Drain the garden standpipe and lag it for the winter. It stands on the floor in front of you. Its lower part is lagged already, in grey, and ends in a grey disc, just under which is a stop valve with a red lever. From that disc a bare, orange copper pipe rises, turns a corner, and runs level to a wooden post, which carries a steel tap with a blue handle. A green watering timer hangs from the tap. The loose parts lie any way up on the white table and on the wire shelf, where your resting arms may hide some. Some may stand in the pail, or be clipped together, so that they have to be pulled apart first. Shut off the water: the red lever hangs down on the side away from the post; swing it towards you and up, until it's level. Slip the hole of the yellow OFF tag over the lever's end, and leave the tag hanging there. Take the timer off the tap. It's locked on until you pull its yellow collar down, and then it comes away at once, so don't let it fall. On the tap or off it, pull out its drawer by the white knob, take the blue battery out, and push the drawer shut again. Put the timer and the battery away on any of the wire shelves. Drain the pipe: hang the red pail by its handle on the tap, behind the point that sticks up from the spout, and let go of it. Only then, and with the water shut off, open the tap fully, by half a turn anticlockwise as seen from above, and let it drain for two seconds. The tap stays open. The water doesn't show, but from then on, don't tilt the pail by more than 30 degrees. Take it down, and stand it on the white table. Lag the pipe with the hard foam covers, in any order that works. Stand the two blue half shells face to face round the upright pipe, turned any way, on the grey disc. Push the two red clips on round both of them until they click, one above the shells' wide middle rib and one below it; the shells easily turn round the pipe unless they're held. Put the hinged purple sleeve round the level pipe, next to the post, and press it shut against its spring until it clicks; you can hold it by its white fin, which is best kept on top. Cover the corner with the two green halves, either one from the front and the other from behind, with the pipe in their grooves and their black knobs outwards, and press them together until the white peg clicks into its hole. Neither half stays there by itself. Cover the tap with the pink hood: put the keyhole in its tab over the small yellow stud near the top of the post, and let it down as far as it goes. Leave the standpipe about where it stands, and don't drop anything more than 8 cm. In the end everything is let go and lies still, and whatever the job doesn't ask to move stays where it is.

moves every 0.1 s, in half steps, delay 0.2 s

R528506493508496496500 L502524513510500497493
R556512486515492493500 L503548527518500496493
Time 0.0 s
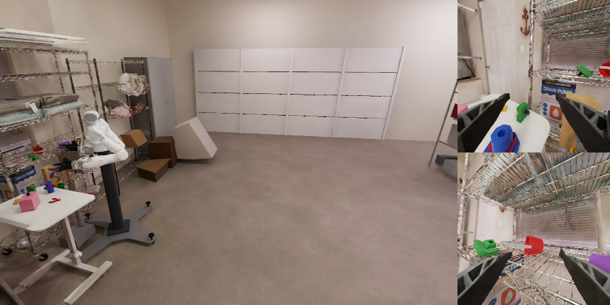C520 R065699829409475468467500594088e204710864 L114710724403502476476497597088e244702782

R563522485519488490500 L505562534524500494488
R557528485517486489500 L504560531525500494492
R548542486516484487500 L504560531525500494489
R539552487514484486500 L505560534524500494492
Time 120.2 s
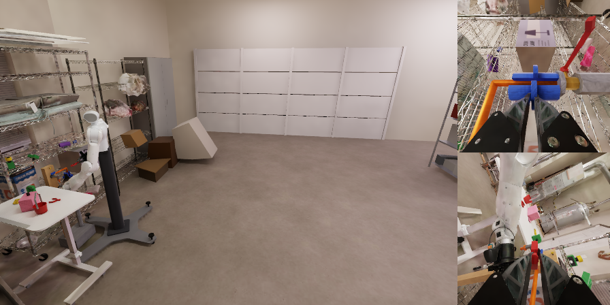C520 R124729794477516404460409494013e123669915 L089770795441500581500600500009e186716744

L503504516
L503504514
L502502507
L502500505
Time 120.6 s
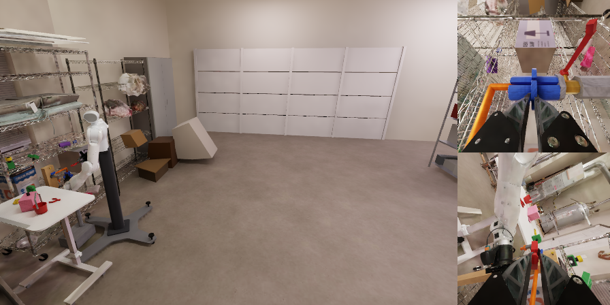C520 R124729794477516404460409494013e123669915 L089770797441500581500600500009e186717745

L502500505
L502500505
hold
hold
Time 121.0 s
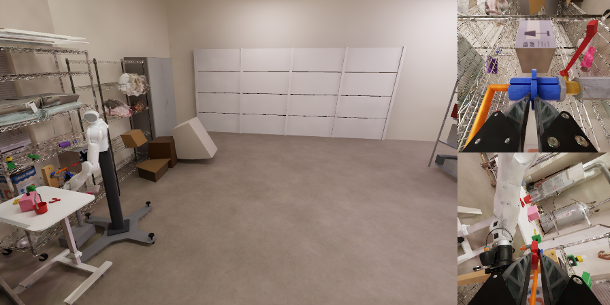C520 R124729794477516404460409494013e123669915 L089770797441500581500600500009e186717746

L497500503
L495500502
L497500503
L499500504
L501500504
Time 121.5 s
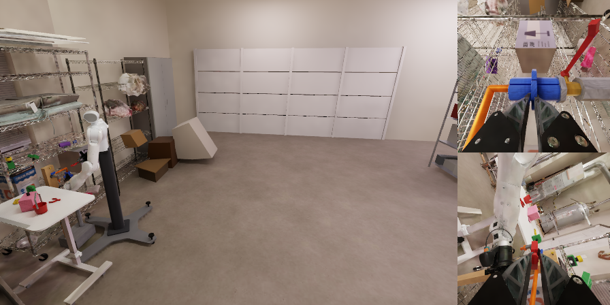C520 R124729794477516404460409494013e123669915 L089770798441500581500600500009e186717746

L502500507
L501500504
hold
hold
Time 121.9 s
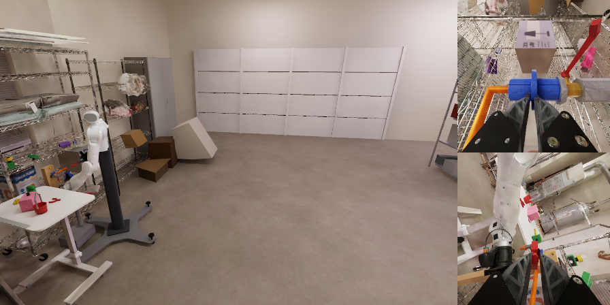C520 R124729794477516404460409494013e123669915 L089770798441500581500600500009e186717746

hold
R489518517498504506490
R479536535497508514490
R475552544500510517490
R478550543500510517490
R478550543502510518490
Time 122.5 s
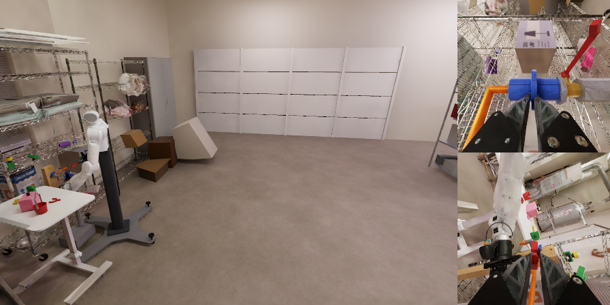C520 R121734800471512405467405498013e123671914 L089770798441500581500600500009e186717746

R478548543502510518490
R478548543500510517490
R477550540500510517490
R476552538502510518490
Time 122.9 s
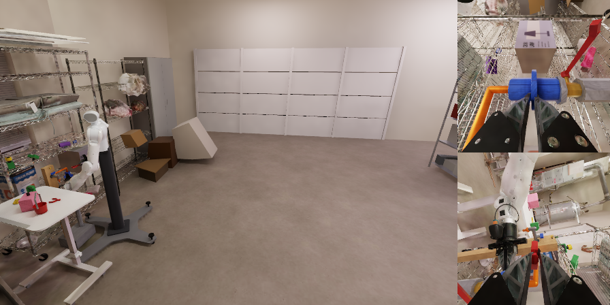C520 R116743808463507407480402501013e123676912 L089770798441500581500600500009e186717746

R476552538502510518490
R476550532501508515490
R477544521502506511490
R480534514503504510490e514526492
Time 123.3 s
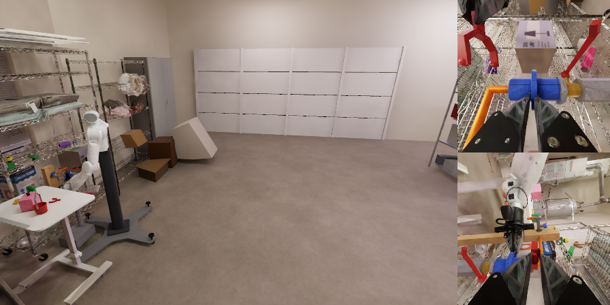C520 R111753816456502410491400502013e123683908 L089770798441500581500600500009e186717746

R488518509502502507490e515516501
R491518507501502504490
R490518505501502503490
R490518505501502503490
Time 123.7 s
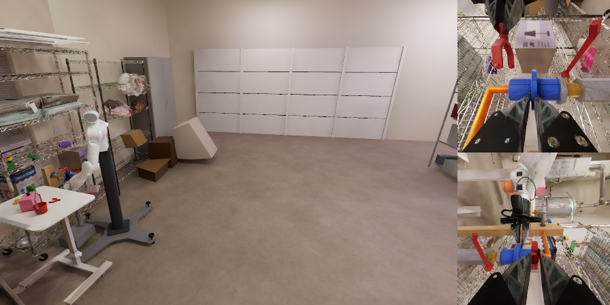C520 R108758818454501411496400501013e125687907 L089770798441500581500600500009e186717746

R490514503
R493514502501502503490
R492512504
R494512504501502504490
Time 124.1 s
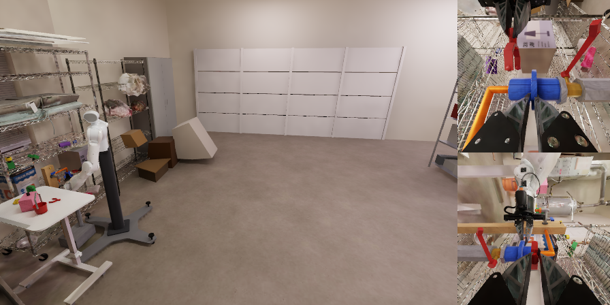C520 R106761819453501412498400500013e125689905 L089770798441500581500600500009e186717746

R492512504e515512501
R496508501e513508505
R497502503
hold
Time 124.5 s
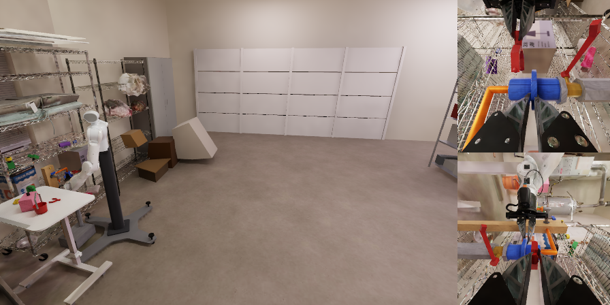C520 R105763819452500412500400500013e127691905 L089770798441500581500600500009e186717746

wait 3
R485502484499500497490
R470504472
R472500477
R481500487
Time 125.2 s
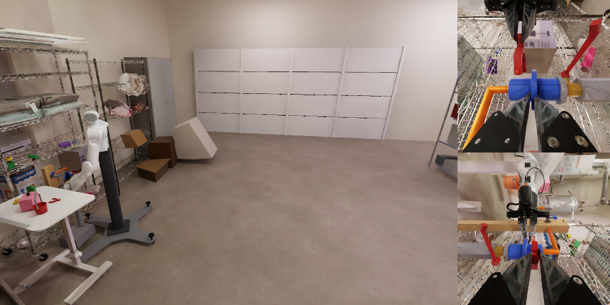C520 R103763816452500412499400500013e127691904 L089770798441500581500600500009e186717746

R483502487
R478500484
R478500484
R487498489
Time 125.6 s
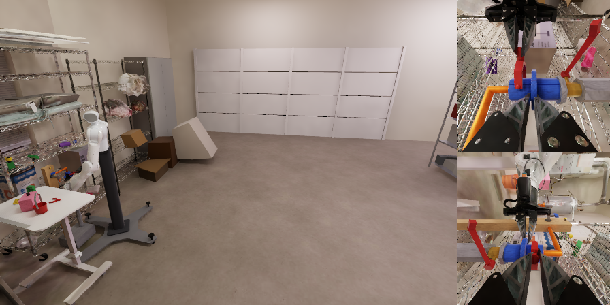C520 R099764814452501412499400500013e125692902 L089770798441500581500600500009e186717746

R488498491
R487500489e504504499
R485498488e504506499
R488498491
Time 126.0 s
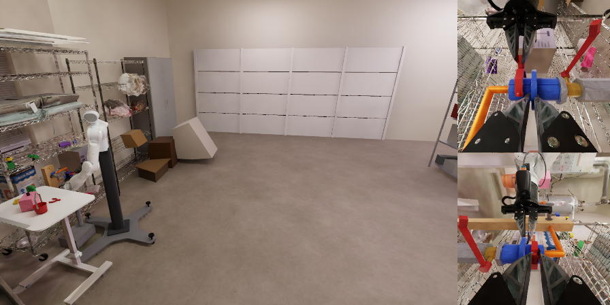C520 R096764812452500412499400500013e125693902 L089770798441500581500600500009e186717746

R489500490
R487500489
R490500492
R494498493
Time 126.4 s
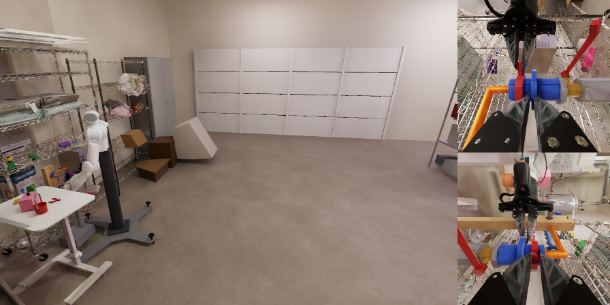C520 R095764810452500412499400500013e125693901 L089770798441500581500600500009e186717746

R494498493
R495498496
R495498496
R495498496
R495498496
R495498496
R495498496
R495498496
R495498496
R495498496
R495498496
R495498496
R495498496
R495498496
R497500497 L501500503500500500514
R499500497 L501500503500500500512
L501500503500500500509
hold
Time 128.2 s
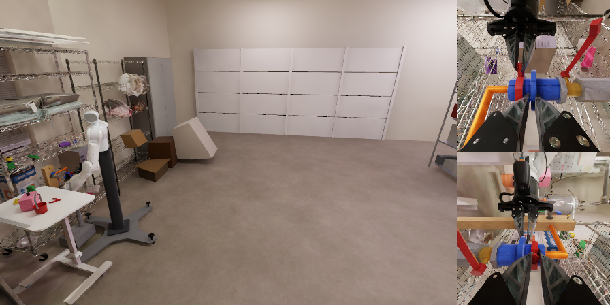C520 R094764810452500412499400500013e125693901 L089770799441500580500600500019e186717746

L509500488
L516500478
L528502457
L536500443
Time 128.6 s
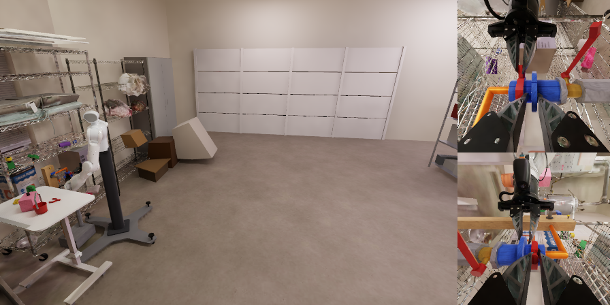C520 R094764810452500412499400500013e125693901 L090770797441500581500600500020e188717745

L542504439505488493500
L540506442510480489500
L544510450516476487500
L538508448516472485500
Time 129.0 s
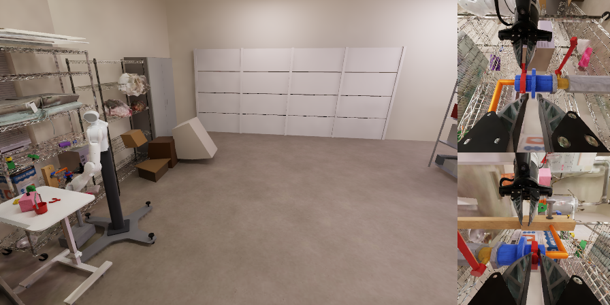C520 R094764810452500412499400500013e125693901 L099771787436500577504600504020e197716742

L541502445516472480500
L541494440514472480500
L538484437513472481500e584476490
L535478438513472481500e579472488
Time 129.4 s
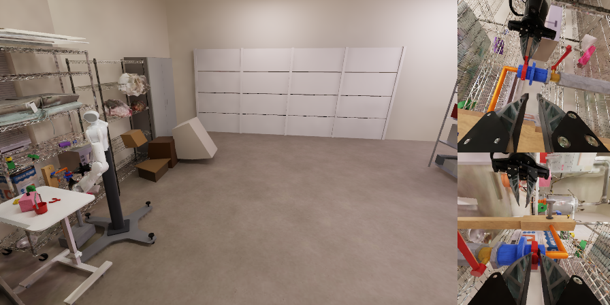C520 R094764810452500412499400500013e125693901 L107773777421502562516597517020e213715743

L532476437514474480500
L527472438514474480500
L522468434513476481500
L522466434513476481500
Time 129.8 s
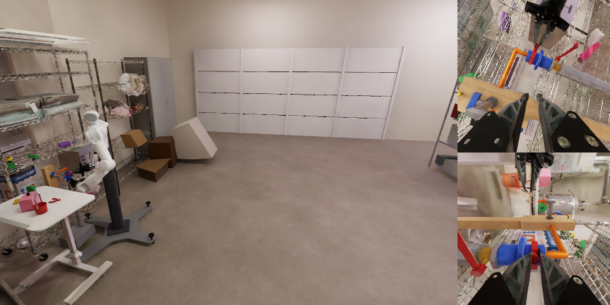C520 R094764810452500412499400500013e125693901 L113770766413509548526592530020e227710742

L520468433513476481505
L521466437515476482505
L519466437513476483507
L521466437513478483505
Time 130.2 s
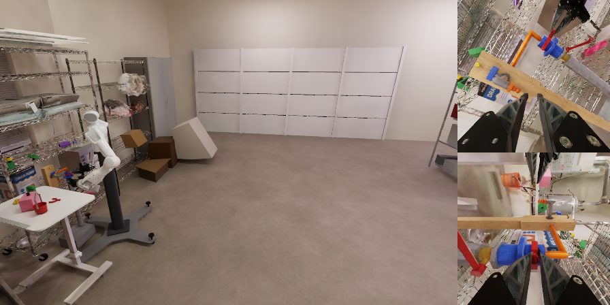C520 R094764810452500412499400500013e125693901 L118763751407519531533582548024e240702742

L521466435514478484500
L521466435514478484500
L521468437513478483500
L522468440513478483500
